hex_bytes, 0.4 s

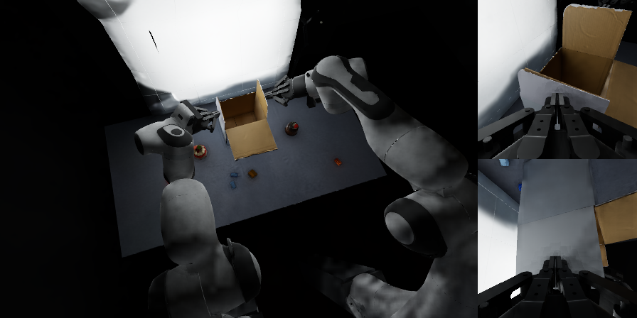R 119 757 513, -81 57 11, -13 0 -99, 1. L -92 794 450, 63 50 59, 68 1 -73, 1. Camera 1009, 0 95 32, 100 0 0

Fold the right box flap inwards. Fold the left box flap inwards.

76B923A828C79198BAFFC89C8B093F8E7643746FEA
